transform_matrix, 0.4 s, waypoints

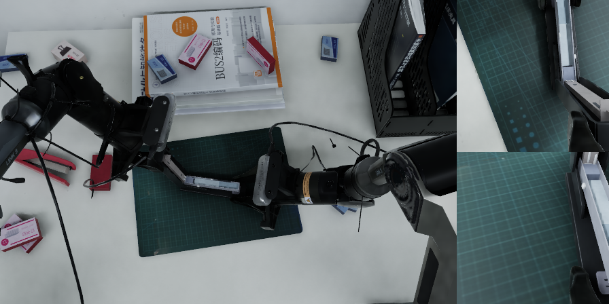R 264 -43 14, 17 82 -54, 98 -20 0, 34. L 292 94 116, -12 -47 -87, -97 25 0, 29. Camera -3 -10 854, 38 -2 -93, -3 -100 0
right matrix: 0.108 0.980 0.170 0.264 0.532 -0.201 0.822 -0.043 0.839 0.001 -0.543 0.014; gripper: 0.034
left matrix: -0.219 -0.968 -0.122 0.292 -0.846 0.251 -0.470 0.094 0.485 0.000 -0.874 0.116; gripper: 0.029

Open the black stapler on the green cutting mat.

right matrix: 0.106 0.980 0.171 0.265 0.533 -0.201 0.822 -0.043 0.840 0.003 -0.543 0.014; gripper: 0.023
left matrix: -0.189 -0.976 -0.105 0.295 -0.862 0.216 -0.458 0.103 0.470 0.004 -0.882 0.112; gripper: 0.026
